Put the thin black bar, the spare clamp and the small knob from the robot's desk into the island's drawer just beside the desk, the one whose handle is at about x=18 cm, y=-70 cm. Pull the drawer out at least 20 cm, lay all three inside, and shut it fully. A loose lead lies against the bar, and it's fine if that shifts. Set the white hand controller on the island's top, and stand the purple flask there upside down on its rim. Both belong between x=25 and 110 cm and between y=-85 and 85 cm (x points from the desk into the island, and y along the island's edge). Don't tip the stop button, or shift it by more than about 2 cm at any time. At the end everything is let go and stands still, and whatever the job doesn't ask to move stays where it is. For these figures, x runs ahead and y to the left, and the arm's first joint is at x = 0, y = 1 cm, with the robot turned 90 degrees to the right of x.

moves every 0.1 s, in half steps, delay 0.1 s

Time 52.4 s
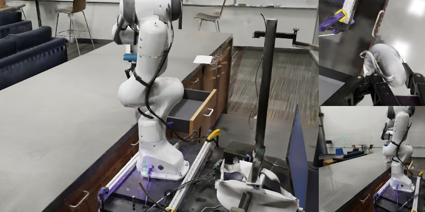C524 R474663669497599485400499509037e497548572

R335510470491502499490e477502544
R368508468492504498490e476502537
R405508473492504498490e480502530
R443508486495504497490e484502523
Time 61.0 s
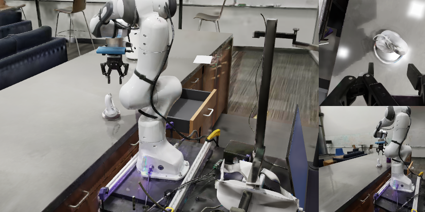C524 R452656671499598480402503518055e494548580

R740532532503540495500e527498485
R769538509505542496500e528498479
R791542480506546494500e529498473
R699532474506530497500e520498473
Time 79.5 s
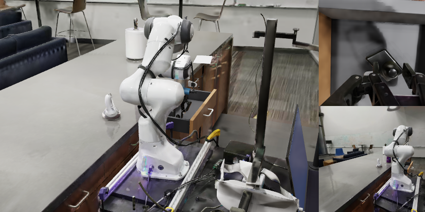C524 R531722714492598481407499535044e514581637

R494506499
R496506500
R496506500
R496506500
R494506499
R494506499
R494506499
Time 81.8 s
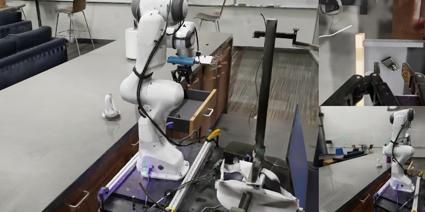C524 R536670692497600492408500539040e503551595

R514418375516496493500
R504446405512494495500
R498474432506494497500
R496494454501494498500
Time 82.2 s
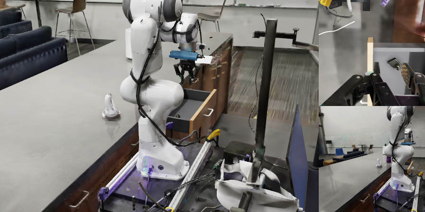C524 R539658679499600500408499540040e497548577

R497506468
R502508476
R503506479
R504506481
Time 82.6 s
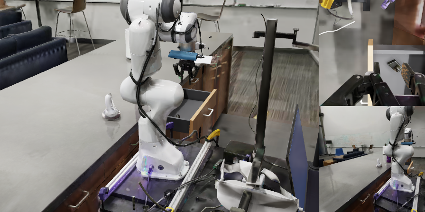C524 R538658676499600500408499539040e496548573

R504504481
R504504481
R504504481
R504504481
R504504481
R504504481
R504500484
R503498490
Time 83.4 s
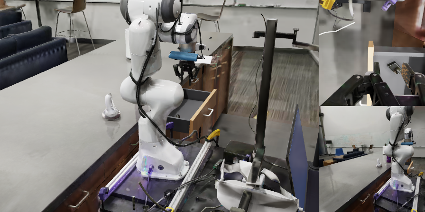C524 R538659675499600499407499538040e496548573

R502496492
R501496494
R503498495
R503498495
R503498495
R503498495
R503498495
R502498497
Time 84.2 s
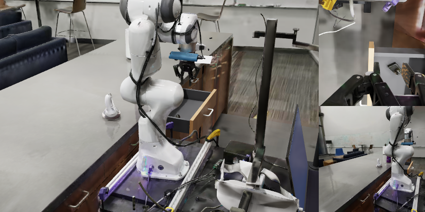C524 R538659674499600499407499538040e496548572

hold
hold
hold
hold
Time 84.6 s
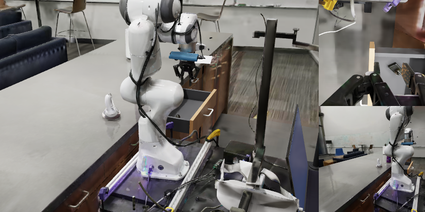C524 R538658674499600500407500537040e495548572

R512500495e499500497
R539504481499500497500e501500498
R582508457500500496500e502500497
R628516426499502495500e506500494
R668522389497502494500e507500492
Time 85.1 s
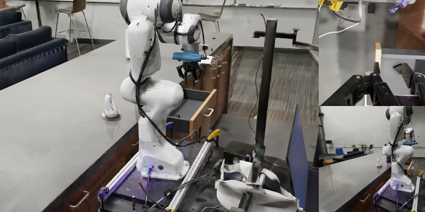C524 R545659670501600498407502537040e496548571

R691528349495500493500e508500491
R699534310493500492500e507500488
R690538273492498493500e506500485
R624528336496498495500e504500489
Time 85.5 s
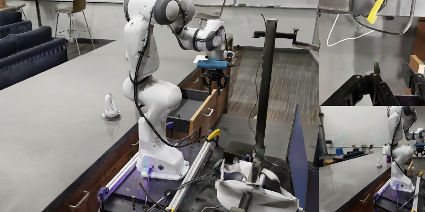C524 R575663645505600494408507538040e497548570

R608530313495496497500e501500487
R593532281490494497500e499500486
R586540222488494500500e497502482
R556530290493498500500e496502486
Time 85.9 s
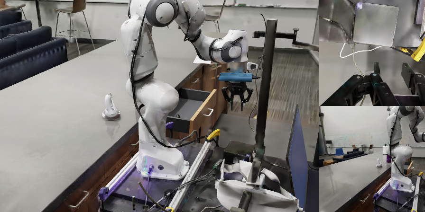C524 R594668611506599489407510536040e497548568

R531532278494496503500e493502484
R504534267493494505500e490502485
R477540235492492507500e485502482
R449544224493494508500e482502483
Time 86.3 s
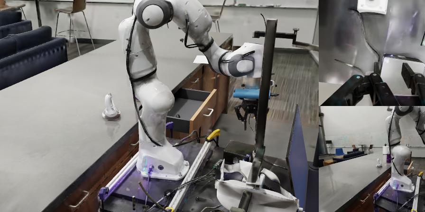C524 R599673572502599483406508534040e496548565

R422544246495494509500e479502484
R407540285497494510500e479502488
R405534328499492509500e480502491
R416526369500492507500e481502494
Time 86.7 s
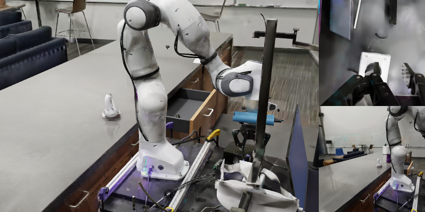C524 R586680531496598480405502532040e493548563

R433520404501494503500e484502496
R458512441e489502498
R482506471e494500499
R499500490
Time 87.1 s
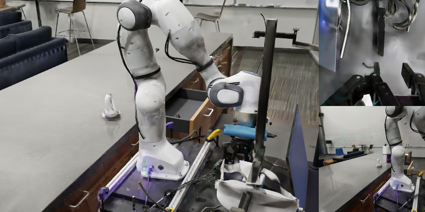C524 R574684516492598480404499529040e491549562

R506498497
R508496498
R508496498
R506496497
R506496497
R506496497
R506496497
R506496497
R505498499
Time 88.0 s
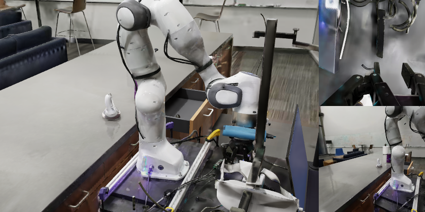C524 R574684515493598480404499529040e491549562

hold
hold
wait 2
R498530492499500497500
R495558485499500495500
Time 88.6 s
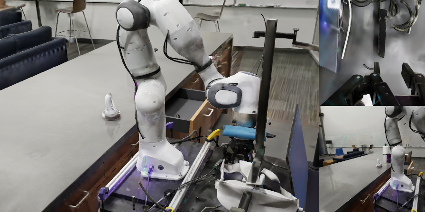C524 R575684515495598480404501528040e491549562

R493560484
R490578481498502496500
R494588478497504494500e602506478
R494600474495506493500e630514478
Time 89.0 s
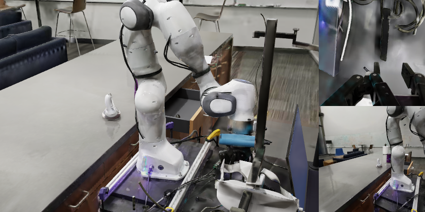C524 R574691514500598480404505526040e496549561

R494604474494506494500
R496604475494506494500
R497590477497506498500
R498574476497506501500e641536512
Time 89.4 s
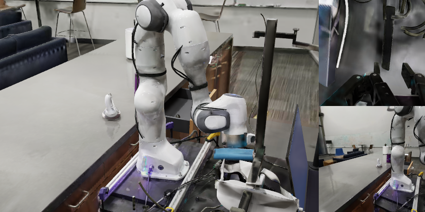C524 R573704512506597478404512526040e511550558

R505556471496506502500e621534519
R512542470494504503500e604532523
R512538475494502503500
R510536474494502503500
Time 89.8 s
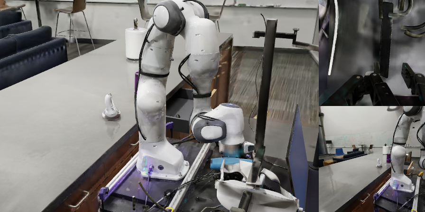C524 R572711511507598479405513528040e524554558

R508534470495502504500
R509534473495500504500
R510536474495500504500
R509538475
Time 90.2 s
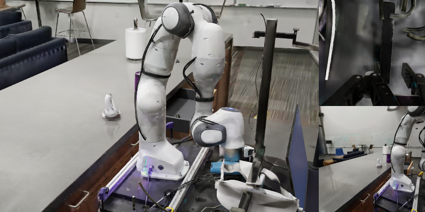C524 R572714510507597478405513528040e531556558

R510532478
R509526480
R510518483496502502460
R509514484496502502460
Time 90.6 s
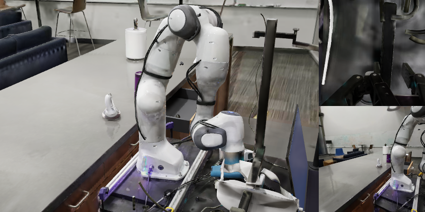C524 R572717509507597478405513528038e535559558

R511512485498502503463
R511510485498502503472
R508510486498502503481
R508510486498502503481
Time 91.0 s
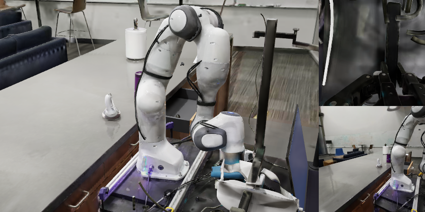C524 R572717508507597478405513528018e536559558

R507510488498502503481
R507510488
R507510488
R507510488
R507510488
R510506503
R511500520
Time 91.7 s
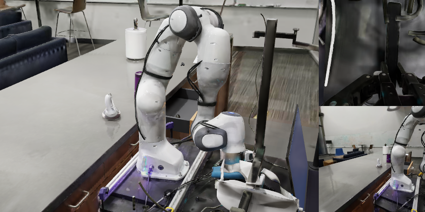C524 R573717508507597478405514528018e536559558

R506498534497494505490
R499496541497488505490
R489498540498484503490
R482498536501482503490
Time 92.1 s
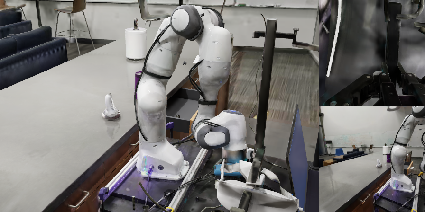C524 R575717512507597477404513524018e537559561

R480498530499478502490
R481496528500476500490
R483476525500480500490
R487456523500482500490
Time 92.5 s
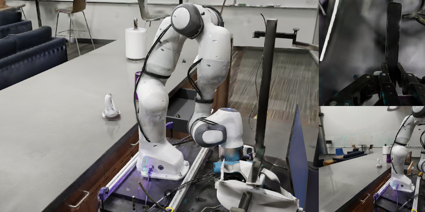C524 R573717516508597478402512514018e536558564

R493412517501488498490
R494376519503494499490
R494350527507498500490e070488320
R497328526509504496490e036528317
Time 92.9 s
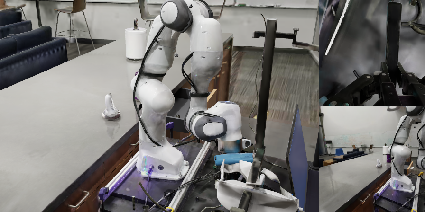C524 R571709516507597475401508506018e524554565

R511342513507506488490e094548339
R533354507507506476490e158562373
R554340510507506467490e189582407
R556368516508506466490
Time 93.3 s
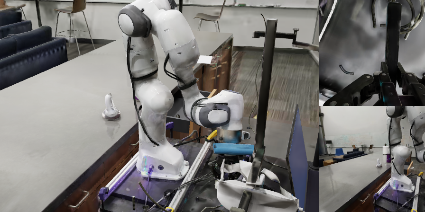C524 R566699517498597475400499506018e491552551

R539374516508504474490
R512420511505502487490
R499456513503500495490
R494482515
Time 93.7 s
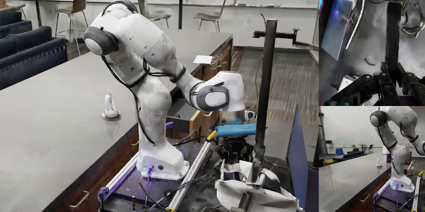C524 R573682517510597477401512508018e465560544

R491498516
R490504513
R490504510
R491504508
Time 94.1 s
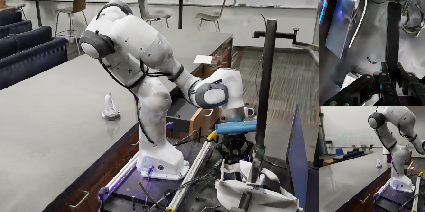C524 R573680517511597477401513508018e462562544

R491504508
R491504508
R491504508
R491504508
R492502509
R496500507
R497498505
hold
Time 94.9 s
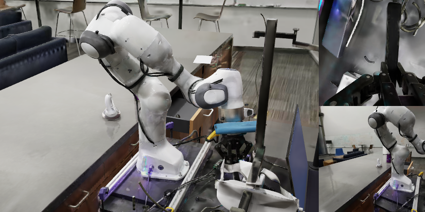C524 R572681518510597477401512508018e462562544

hold
hold
hold
hold
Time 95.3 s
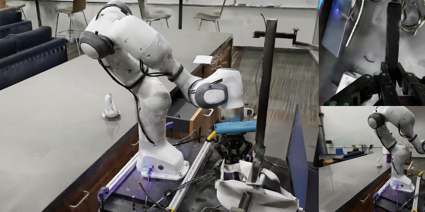C524 R572681518510597478401512508018e461562544

hold
hold
hold
hold
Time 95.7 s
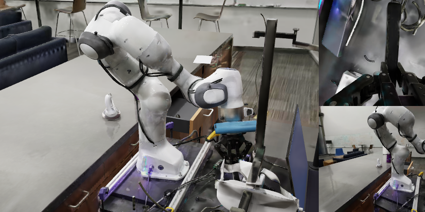C524 R572680519510597478401512508018e461562544

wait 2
R507498504e508496498
R524492523501502498490e522490499
R549484551502506497490e543480497
R577476590503510495490e572468500
R605470634504514493490e601454505
R621468675502516492490e630444519
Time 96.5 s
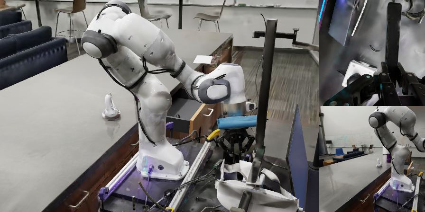C524 R577677528512597481401514510018e464561544

R625472720502518492490e651436538
R613480765505520491490e663436561
R582494695503516495490e631450557
R557504722505516496490e627456575
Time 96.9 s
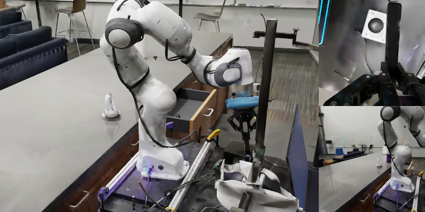C524 R591672563515598486403517516018e478555546

R528512761509520496490e619462594
R519510707506516497490e592472576
R486520750507516500490e593476595
R444532779512518503490e586480612
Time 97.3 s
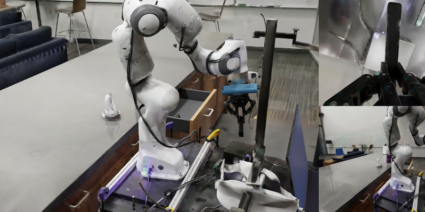C524 R592672598514598490404516522018e491550555

R453528718509514501490e566486593
R413538736509514505490e561490607
R375548737508516509490e551496612
R403538682508514507490e540498592
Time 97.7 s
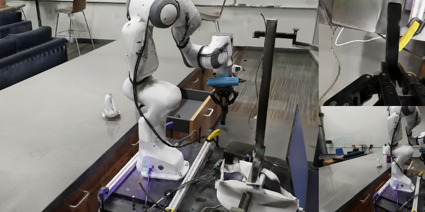C524 R578675633511599496405511528018e498548567

R372546683505514507490e532502597
R353550667506516510490e525506597
R335552659504516514490e517508595
R347548634502514513490e513510586
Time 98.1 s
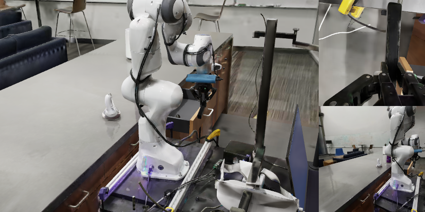C524 R555680659504600499405504532018e500548577

R392538595500512507490e513508570
R451526557501510503490e513508549
R490518533500508500490
R506512522501508498490
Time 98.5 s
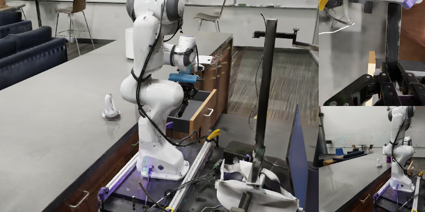C524 R537684671500600499406500534018e500548584

R509510521501508498490
R507510520501508498490
R507510520501508498490
R505510519501506498490
R505510519501506498490
R505510519501506498490
R505510519501506498490
R505510519501506498490
R505510519501506498490
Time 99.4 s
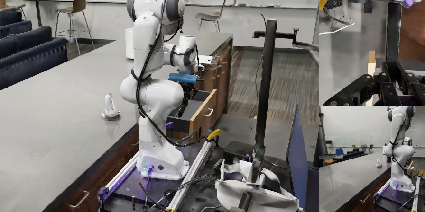C524 R538685672500600500406500535018e501549585

R504510516
R502508513
R503506506
R503502502
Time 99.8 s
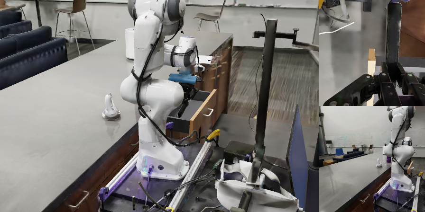C524 R538686674500600500407500537018e502549587

hold
hold
R501496498
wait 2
R499498497
R502498497
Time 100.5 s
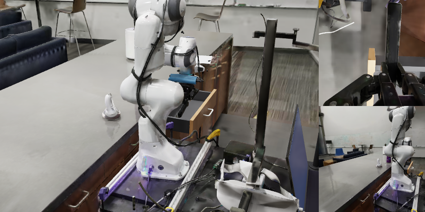C524 R538686674500600500407500538018e502549588

R502498497
R502498497
R499498497
R504502525497500501490
R508506555
R508510558495500501490
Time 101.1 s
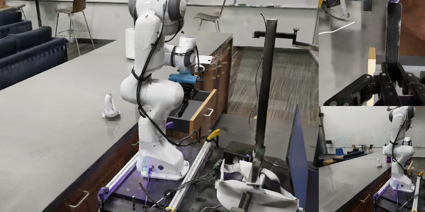C524 R539686676500600500407500538018e502549589

R509518572491500504490
R510524579488500505490
R510526591487500506490
R507522573488500505490
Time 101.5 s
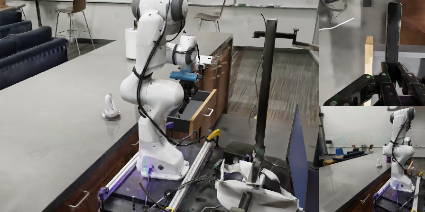C524 R540686686500600499407500538018e505552597

R506524577488500505490
R504524581487500506490
R506522591487500506490
R504520574490500506490
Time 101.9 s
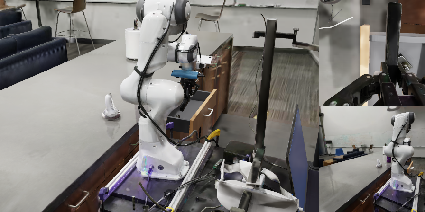C524 R542689697499600496407501538018e508556608

R505522576490500506490
R504522581489500507490
R503522592489500507490
R501518574490500506490
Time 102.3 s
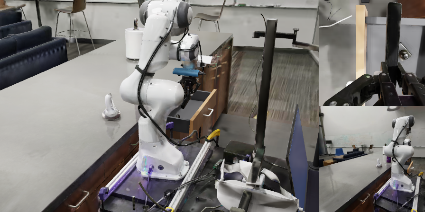C524 R544690708498600493407501538018e511562617

R501522579490500506490
R501524583489500507490
R504522594489500507490
R502520577490500506490
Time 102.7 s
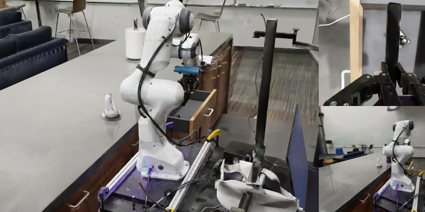C524 R546692719497599490407501538018e513570626

R503522580490500506490
R502524584489500507490
R504524594489498507490
R502522577492498507490
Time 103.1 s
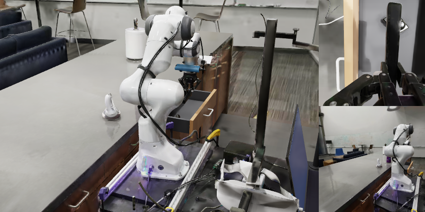C524 R547694730496599486407501538018e515579635

R502538577492500507490
R502550577492500507490
R502554577492500507490
R501576563493500508490
